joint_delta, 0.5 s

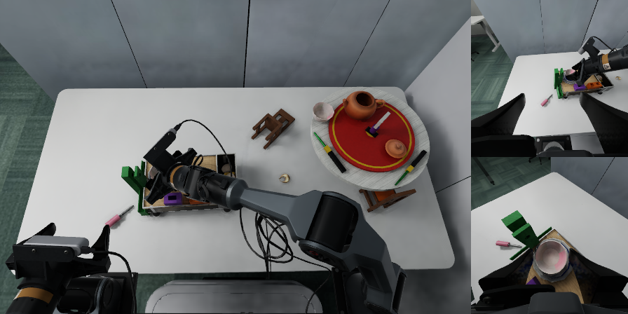R joints 63 127 -93 -21 21 27, 284 194 124, 41 54 -73, 79 -61 -1, 66. L joints -1 1 -29 1 64 1, 107 303 266, 84 -2 -54, -5 -100 -4, 100. Camera 2 12 837, 41 -2 -91, -1 -100 1

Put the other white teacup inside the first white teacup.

R477449500525558481499
